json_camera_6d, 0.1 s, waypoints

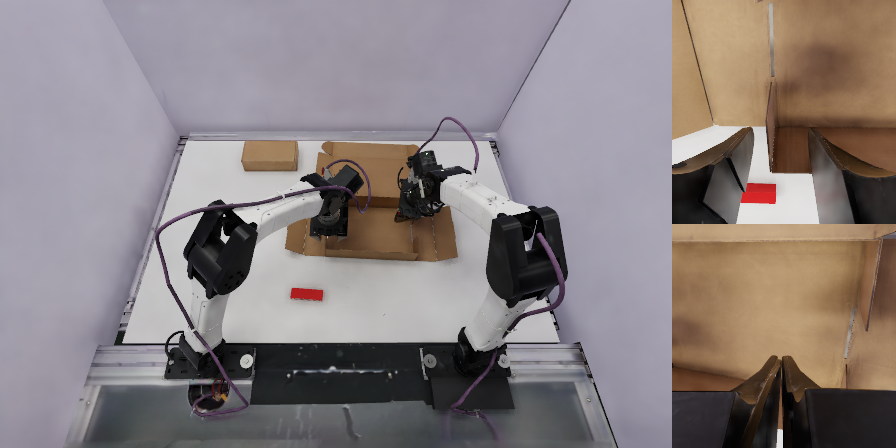R 179 -22 910, -21 15 97, 97 19 18, 0. L -20 32 898, 0 23 97, 100 5 -2, 47. Camera 853, 1 -51 -86
{"right": {"position": [0.179, -0.022, 0.910], "rotation": [0.152, -0.972, 0.180, 0.966, 0.185, 0.182], "gripper": 0.000}, "left": {"position": [-0.020, 0.032, 0.898], "rotation": [0.048, -0.972, 0.230, 0.999, 0.046, -0.016], "gripper": 0.047}}

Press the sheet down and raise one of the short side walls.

{"right": {"position": [0.171, -0.003, 0.919], "rotation": [0.152, -0.968, 0.201, 0.959, 0.193, 0.205], "gripper": 0.000}, "left": {"position": [-0.030, 0.051, 0.913], "rotation": [0.040, -0.960, 0.277, 0.999, 0.043, 0.004], "gripper": 0.048}}
